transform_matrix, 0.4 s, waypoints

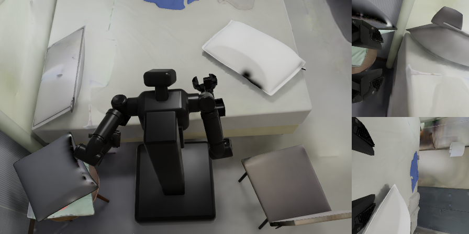R 381 -234 215, 96 13 -24, 14 -99 2, 82. L 25 488 114, 38 73 -57, 23 -67 -71, 45. Camera -817 -131 1953, 46 4 -89, -3 -100 -6
right matrix: 0.231 0.142 0.962 0.381 0.055 -0.990 0.133 -0.234 0.971 0.022 -0.237 0.215; gripper: 0.082
left matrix: 0.894 0.231 0.383 0.025 -0.139 -0.670 0.729 0.488 0.425 -0.705 -0.567 0.114; gripper: 0.045

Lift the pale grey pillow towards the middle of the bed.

left matrix: 0.822 0.118 0.557 0.172 -0.223 -0.833 0.506 0.505 0.524 -0.540 -0.659 0.138; gripper: 0.046
